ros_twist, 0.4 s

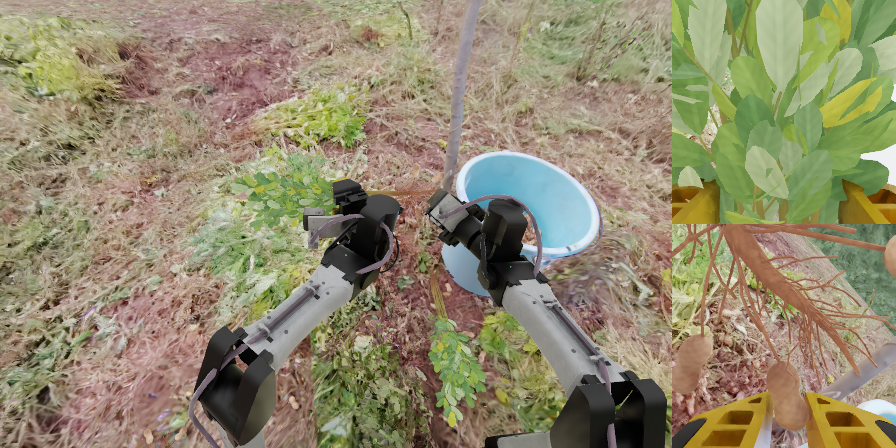R 458 -167 347, 92 35 -16, 36 -63 69, 15. L 449 66 385, 92 38 -7, 8 -1 100, 51. Camera -106 78 876, 69 -1 -72, -2 -100 0

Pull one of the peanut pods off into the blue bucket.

right_twist: {linear: {x: 0.000, y: 0.000, z: 0.000}, angular: {x: 0.00, y: 0.00, z: 0.00}}
right_gripper: {position: 0.007}
left_twist: {linear: {x: 0.000, y: 0.000, z: 0.000}, angular: {x: 0.00, y: 0.00, z: 0.00}}
left_gripper: {position: 0.012}
